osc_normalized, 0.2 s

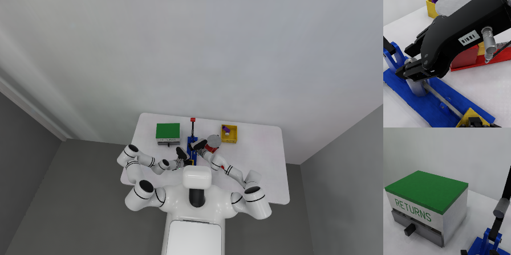R 451 49 97, 65 46 -60, 58 -82 0, 35. L 332 50 40, 40 -47 -79, -76 -64 0, 0. Camera -170 18 1379, 51 3 -86, 6 -100 0

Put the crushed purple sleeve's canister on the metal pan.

[0.000, 0.000, 0.000, 0.000, 0.000, 0.000, 0.77, -0.002, -0.001, 0.000, 0.000, 0.000, 0.000, 1.00]
